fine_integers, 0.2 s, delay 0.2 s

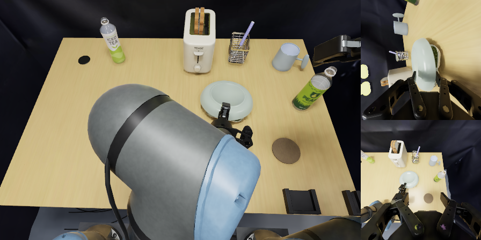R 379 -310 422, 48 -1 -88, 0 -100 1, 87. L 465 -147 61, 83 -20 -52, -51 12 -85, 54. Camera 74 -8 740, 46 3 -89, 3 -100 -2
37894,-31046,42158,30354,44,7755,8741,46509,-14702,6139,-14320,18208,-10211,5420

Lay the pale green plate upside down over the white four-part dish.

37893,-31046,42160,30354,44,7756,8747,46209,-14669,5559,-14404,18308,-10083,5964
